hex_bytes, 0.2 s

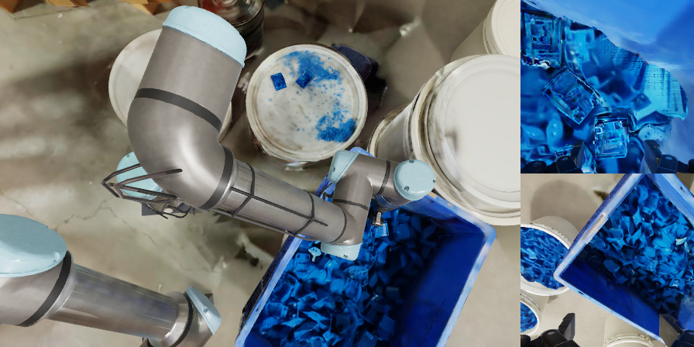R 120 504 -340, 49 87 5, -11 0 99, 87. L 324 864 77, 8 99 -7, 20 5 98, 67. Camera 1434, 0 98 19, 100 0 0

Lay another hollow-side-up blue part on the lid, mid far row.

80080080080080080000D8058007F88008008003CF
